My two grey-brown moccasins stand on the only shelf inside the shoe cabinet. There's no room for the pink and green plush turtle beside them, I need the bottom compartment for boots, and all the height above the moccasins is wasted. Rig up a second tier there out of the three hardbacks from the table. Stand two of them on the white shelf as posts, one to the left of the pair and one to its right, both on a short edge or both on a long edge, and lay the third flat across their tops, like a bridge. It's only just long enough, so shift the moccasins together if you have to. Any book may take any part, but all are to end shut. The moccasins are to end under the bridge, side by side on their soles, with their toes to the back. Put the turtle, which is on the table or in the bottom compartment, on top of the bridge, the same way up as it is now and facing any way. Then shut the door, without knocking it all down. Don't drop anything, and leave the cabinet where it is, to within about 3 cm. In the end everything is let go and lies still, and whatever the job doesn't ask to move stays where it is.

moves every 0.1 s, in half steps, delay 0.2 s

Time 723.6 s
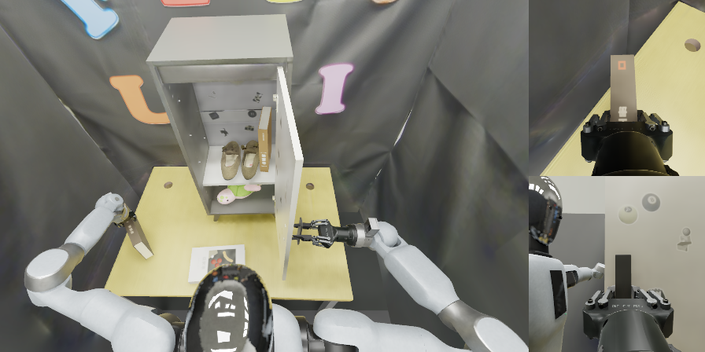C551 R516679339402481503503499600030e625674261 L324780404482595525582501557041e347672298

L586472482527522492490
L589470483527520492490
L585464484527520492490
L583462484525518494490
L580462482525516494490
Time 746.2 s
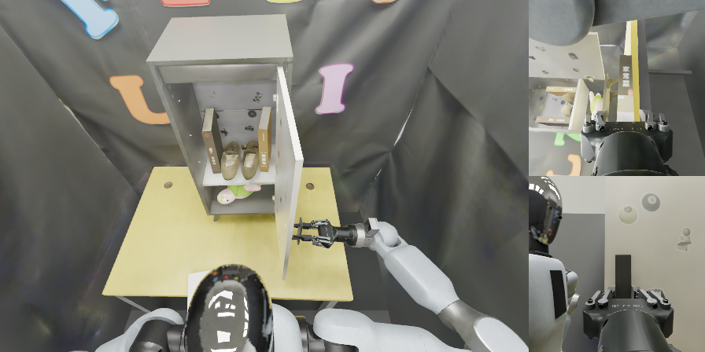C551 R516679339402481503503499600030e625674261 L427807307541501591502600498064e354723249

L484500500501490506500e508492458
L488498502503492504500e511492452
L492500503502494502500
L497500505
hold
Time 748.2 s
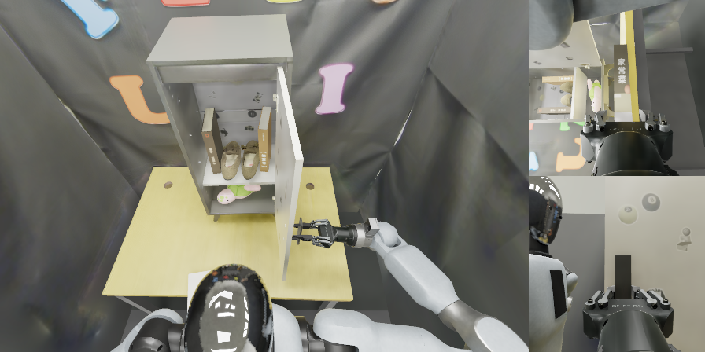C551 R516679339402481503503499600030e625674261 L429808310524502597497600499064e361727238

L510494553
L513494551
L516492552e511510492
L509494531502500498460e510504486
L499496510500498498460
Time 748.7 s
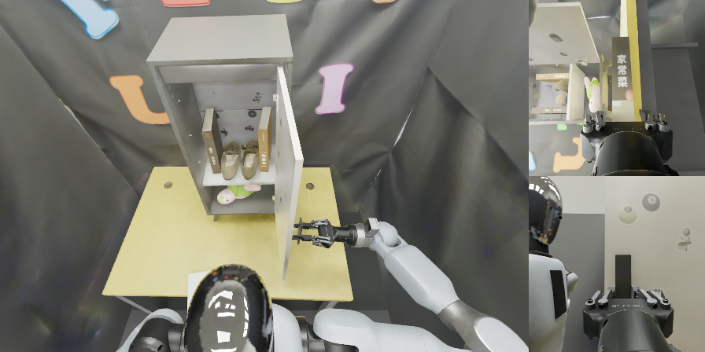C551 R516679339402481503503499600030e625674261 L433808324522502598497600499064e365730235

L502496500500500498460
L502496502500500500463
L500496502500500500463
L500496502500500500463
L500464502
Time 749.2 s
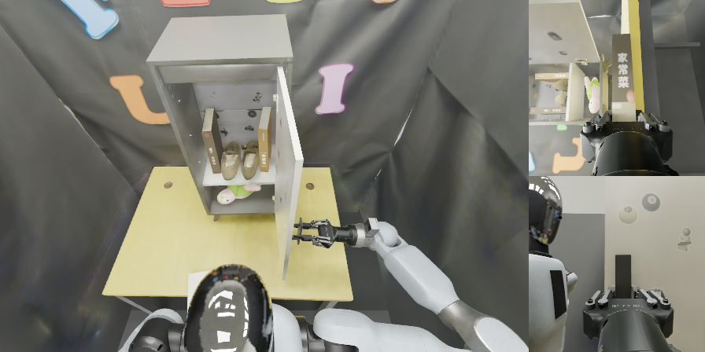C551 R516679339402481503503499600030e625674261 L434808327521502598497600499037e365730234

L500432500
L499400520503506495490
L500382544507512493490e449426513
L493378564507514495490e447418526
L493378566505516495490
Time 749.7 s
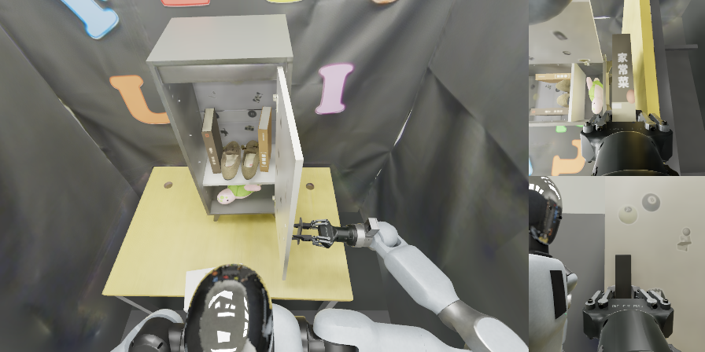C551 R516679339402481503503499600030e625674261 L432798328524505597496600496037e358720237

L500376569505516495490
L507376566507518495490e452410576
L517378564505518495490e462406586
L518380566506516497490
L529376562505516495490
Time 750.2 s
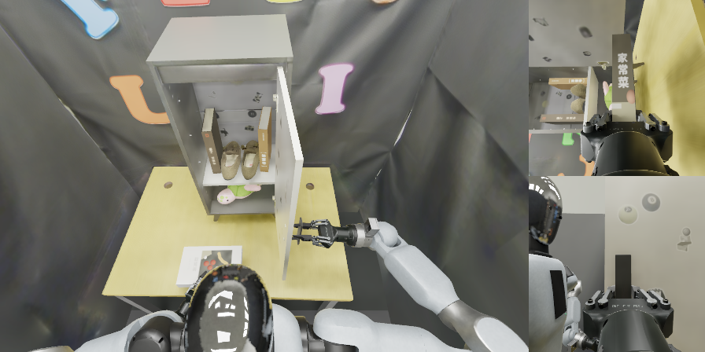C551 R516679339402481503503499600030e625674261 L430772344537504593497600497037e345697254

L535376560505518495490
L544378554506520497490
L546382552506518499490
L544384550504514497490e541380532
L546384550505514495490e537388493
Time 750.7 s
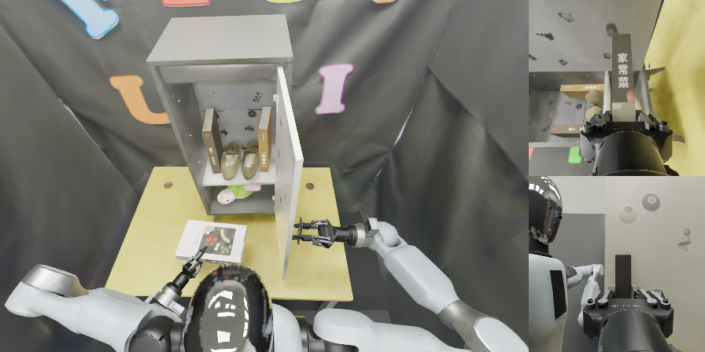C551 R516679339402481503503499600030e625674261 L434746360549504587497600497037e347665295

L543382548505510495490
L543384546506510499490
L544382542506510499490
L545382544506508497490e540414442
L541380543506506497490e532432429
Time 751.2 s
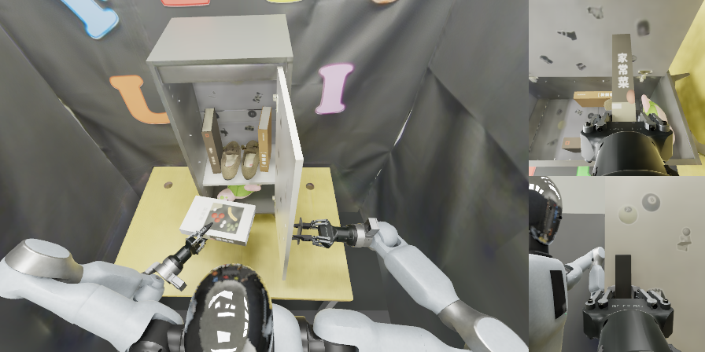C551 R516679339402481503503499600030e625674261 L443724373555504583497600497037e358637298

L537378543508504499490
L530388540508500499490
L525402533508500499490
L521408531508498499490e512480446
L515408534508496499490e506486447
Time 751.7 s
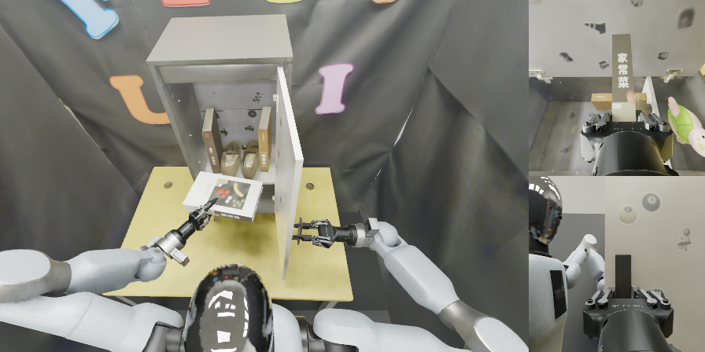C551 R516679339402481503503499600030e625674261 L451696385557503582497600498037e369618282

L507434523508498499490
L503466508506500501490
L499486504
L501484504
L500484502
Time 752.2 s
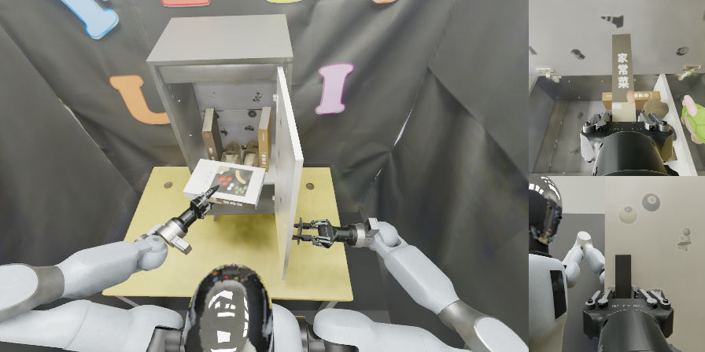C551 R516679339402481503503499600030e625674261 L454685390556503583497600499037e371615275

L500484502
L500488502
L500492502
L500494502
L498496502
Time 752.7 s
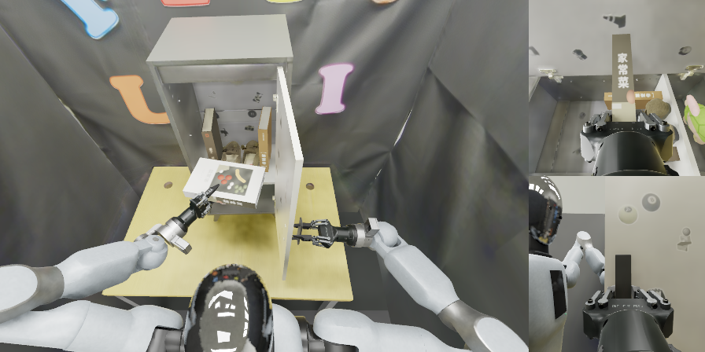C551 R516679339402481503503499600030e625674261 L454683390556501583497600500037e372615274

hold
hold
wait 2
L506460525502498500490
L511420551502494500490
L515392562504492499490
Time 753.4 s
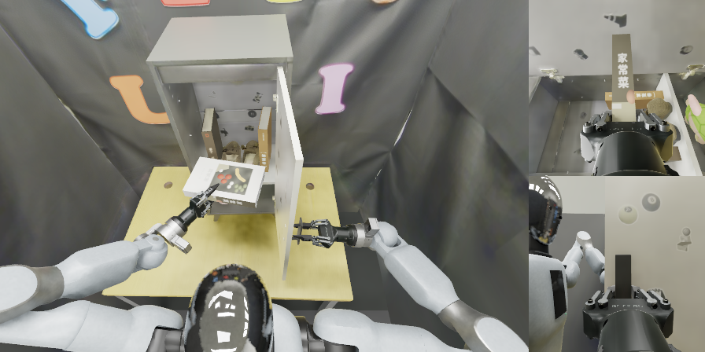C551 R516679339402481503503499600030e625674261 L454683390555501583497600501037e372615274

L515396562504492501490e506494485
L514406567504494501490e501498506
L509410574504492499490
L507438576502492500490
L508462572
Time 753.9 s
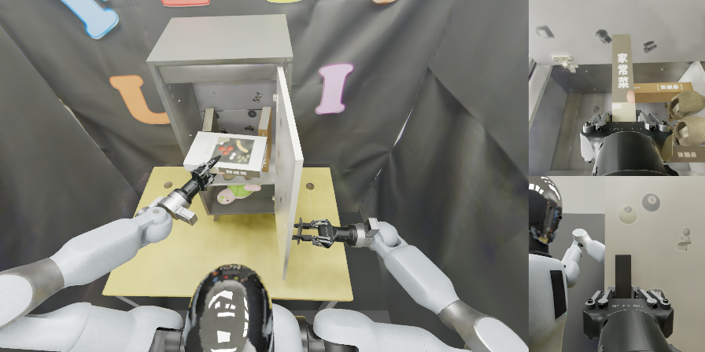C551 R516679339402481503503499600030e625674261 L457659406549500587498600501037e376611272

L504478570498494500490e509500551
L503480574498494500490e508504555
L505482576500496500490
L503488576500494500490
L503492574
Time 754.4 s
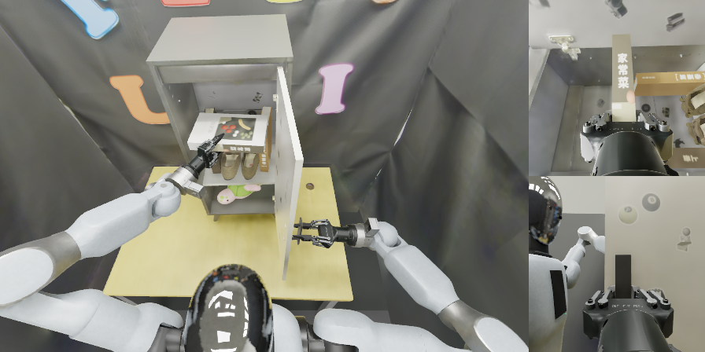C551 R516679339402481503503499600030e625674261 L459651424545501589497600501037e381609284

L505492574500496500490
L501494577500494500490e513514561
L503496576502494500490e511518561
L501498577502494498490
L501498575500494500490
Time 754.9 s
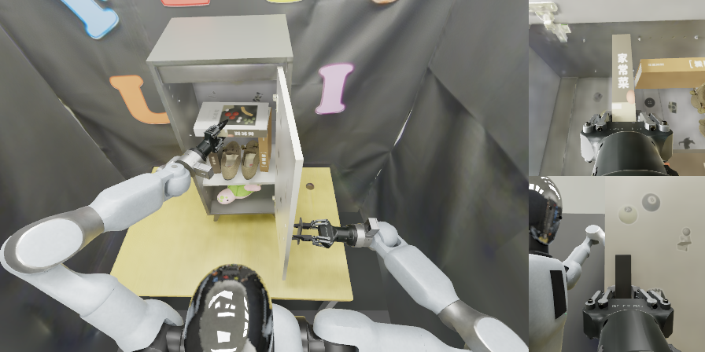C551 R516679339402481503503499600030e625674261 L461651441542501591497600500037e386610297

L498494545
L499500536
L501512538502498500490
L499518536
L497516521e497516523
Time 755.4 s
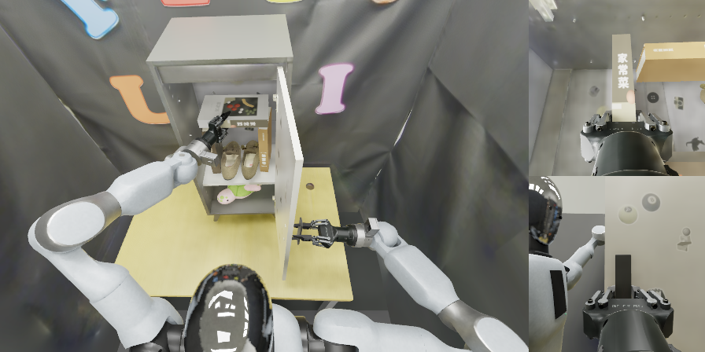C551 R516679339402481503503499600030e625674261 L461651455539501592498600500037e391612309

L497514508
L498516502
L500514502
L500516500
L498516500
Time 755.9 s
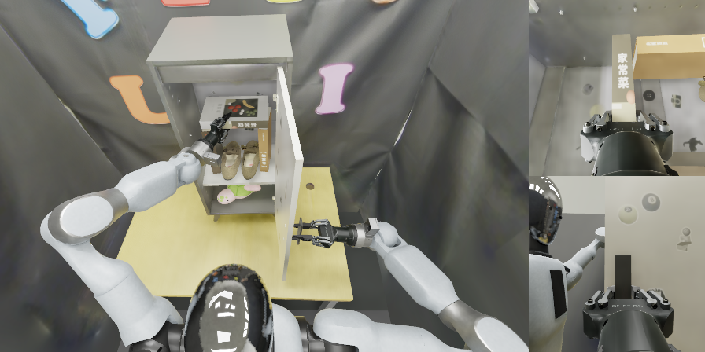C551 R516679339402481503503499600030e625674261 L462657460538500593498600500037e392616314

L498516500
L496518501
L498512500
L498508500
L498508500
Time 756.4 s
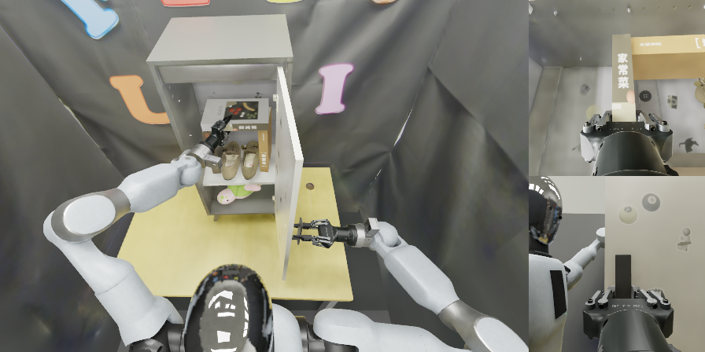C551 R516679339402481503503499600030e625674261 L462659460538500592498600501037e392617316

L498508500
L498508500
L498508500
L498508500
L498506500
L498506500
L498506500
L498506500
L500506500
L500506500
L500506500
L500504500
L500504500
L500504500
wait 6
L500504500498498500529
L500504500498498500529
L502502498500500500526
L504494497502500500509
L502496498
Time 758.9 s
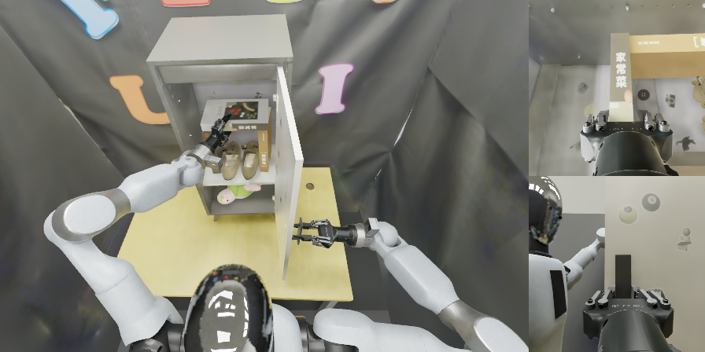C551 R516679339402481503503499600030e625674261 L461661460537501593498600500056e392617316

hold
L502496500
L502496500
L488496473
L474496445
L466500434
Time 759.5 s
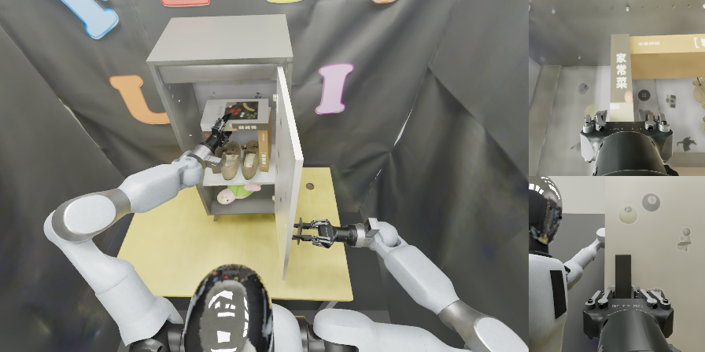C551 R516679339402481503503499600030e625674261 L461660459537500593498600501065e391616315

L470506434
L472506433
L485526439e456512464
L500544447e463518483
L516560455
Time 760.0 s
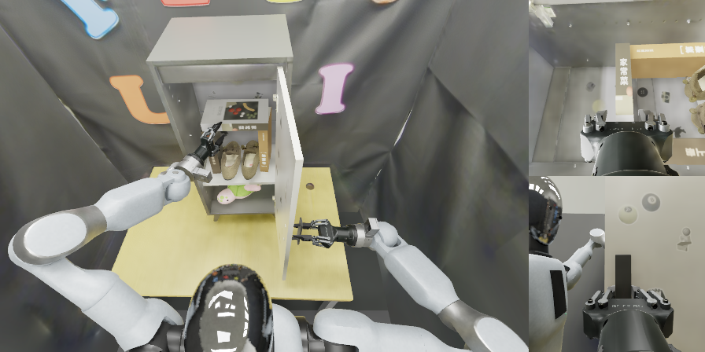C551 R516679339402481503503499600030e625674261 L453659443537499593498600501065e382615303

L523566460
L523570464
L521570465
L523568464
L523568464e491528534
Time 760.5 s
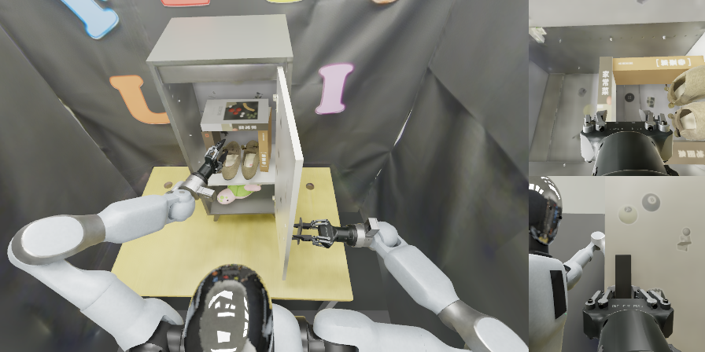C551 R516679339402481503503499600030e625674261 L457673433536499593498600501065e378619305

L523568466496500503500e493530537
L522570469
L524568468
L521574475496498501500
L520574483496496503500
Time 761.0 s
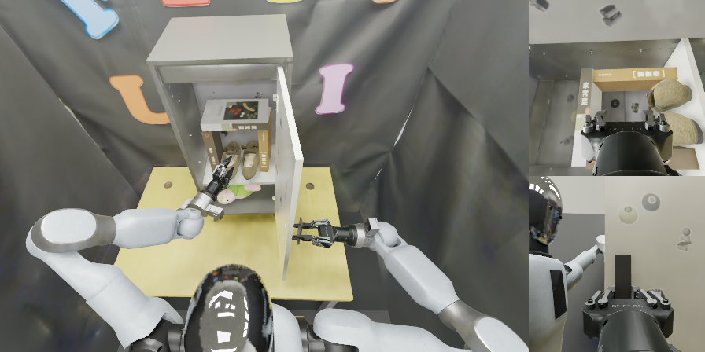C551 R516679339402481503503499600030e625674261 L462689425536500593497600501065e379625314

L520572485
L519574489496496503500
L516576496496494503500e549528562
L520572497e559526560
L514572500499496504500
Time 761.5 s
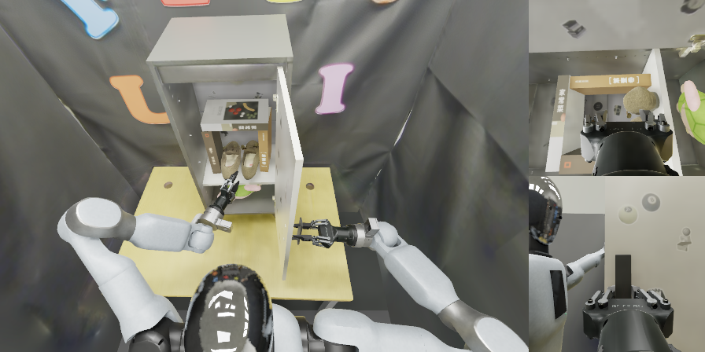C551 R516679339402481503503499600030e625674261 L466707421532503595496600499065e384634327

L510574503497492505500
L516570502498494502500
L517570504498494500500e550552549
L515572506498492500500e555552547
L519568505498494500500
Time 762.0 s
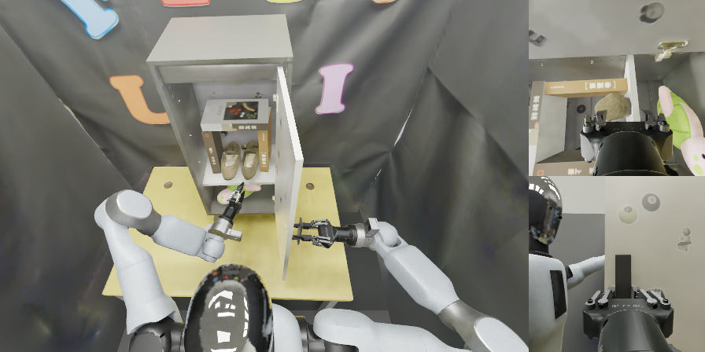C551 R516679339402481503503499600030e625674261 L470725421528505596494600497065e395645341

L516570510498492500500
L512560512498492500500
L510540511
L506530513500494498500e530524514
L506530513500492498500e532524514
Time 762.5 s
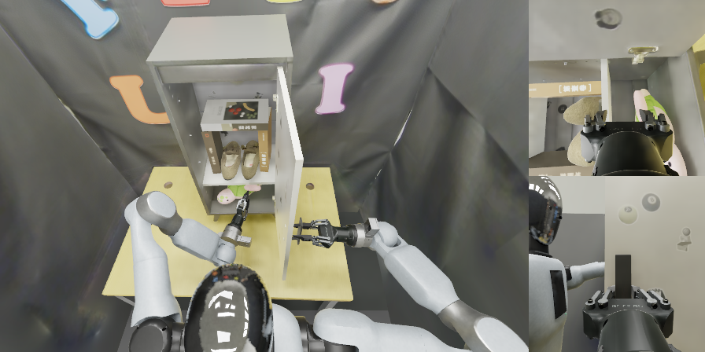C551 R516679339402481503503499600030e625674261 L474742422522508597494600494065e405659350

L508530511
L501516510
L501512508500496500500
L505514507
L507516505498498498500
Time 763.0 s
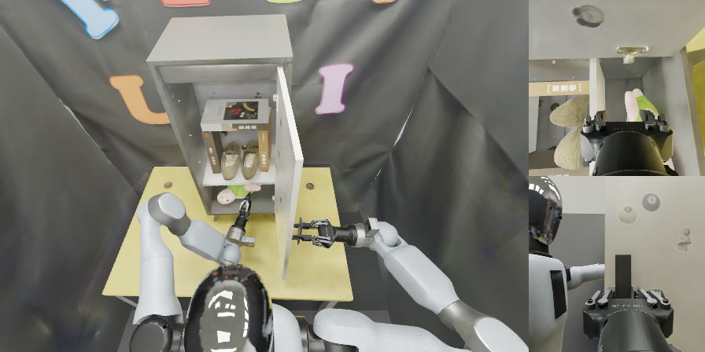C551 R516679339402481503503499600030e625674261 L475748424518508598495600493065e410664353

L501514508498496498500
L503514508
L503514506500496500500
L501512506e517506504
L503506504e514498502
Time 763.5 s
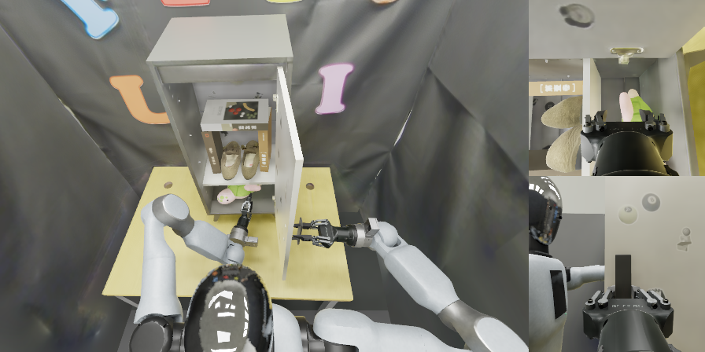C551 R516679339402481503503499600030e625674261 L476752425515509598496600491065e412668354

hold
L497498505
hold
hold
hold
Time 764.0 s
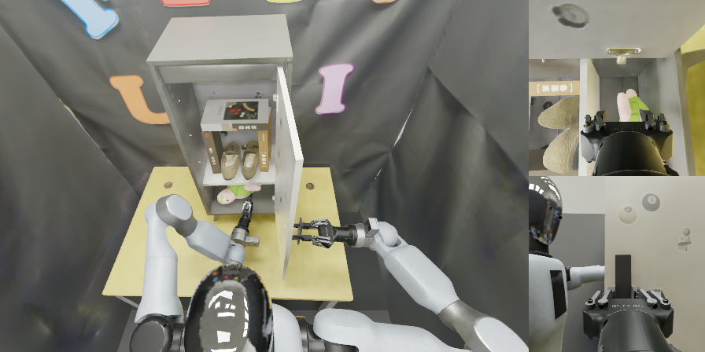C551 R516679339402481503503499600030e625674261 L477753425515509599496600491065e414668354

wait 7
L505502523
L511506549
L511502565
L509502565502498500500
L507502551
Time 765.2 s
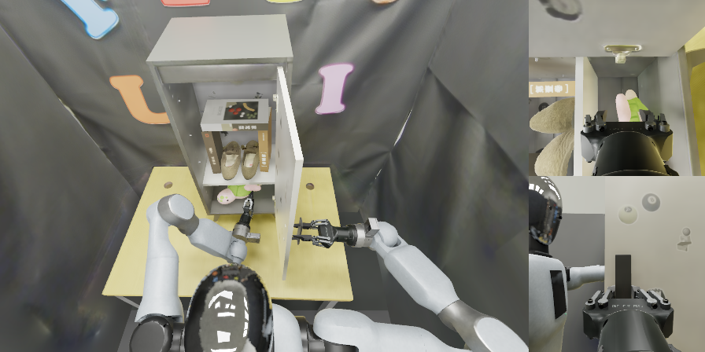C551 R516679339402481503503499600030e625674261 L478754432515510598496599491065e416668355

L508502539500498500500
L507502533
L509500531
L505500518500498500460e498512500
L503500506500498500460e494510501
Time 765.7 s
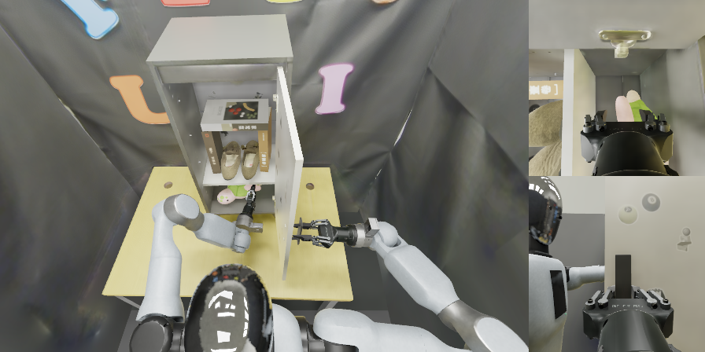C551 R516679339402481503503499600030e625674261 L480755443513510599496599490065e420669355

L500502500500500500460
L498502500500500500464
L498500500500500500469
L498500500500500500470
L500500500500500500470
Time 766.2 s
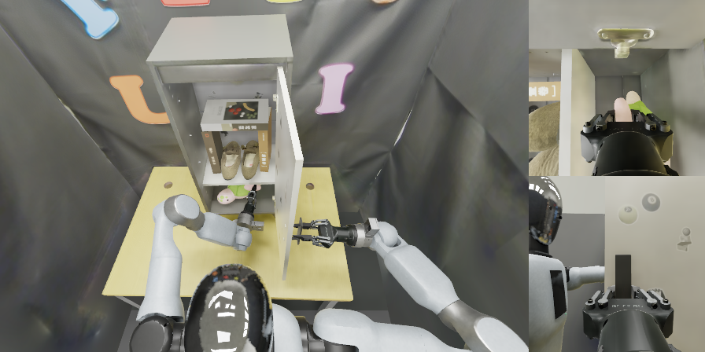C551 R516679339402481503503499600030e625674261 L481755445513510599496599490030e420670355

L501486490
L499472482
L502476471
L503490467
L501502467
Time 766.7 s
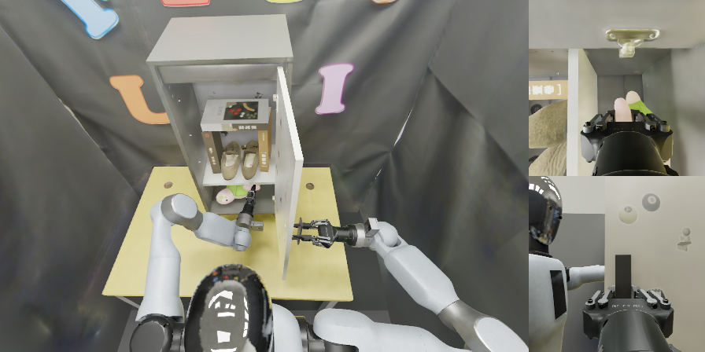C551 R516679339402481503503499600030e625674261 L480752443512510599496599491030e418668355

L501500482
L502500486
L502498486
L501498482
L501498482
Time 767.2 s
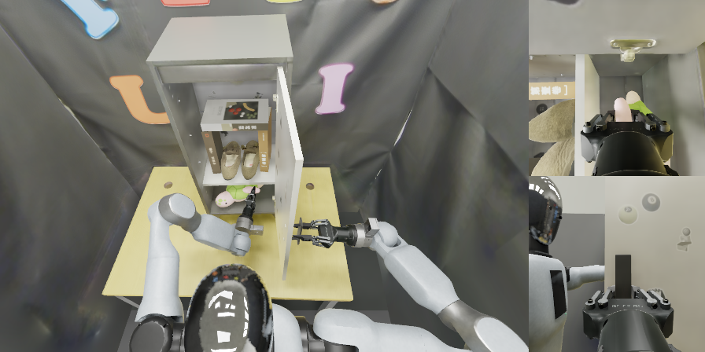C551 R516679339402481503503499600030e625674261 L480752437513510599496599490030e417667355

L502500484
L502498486
L501500490
L501498496
Le508494501
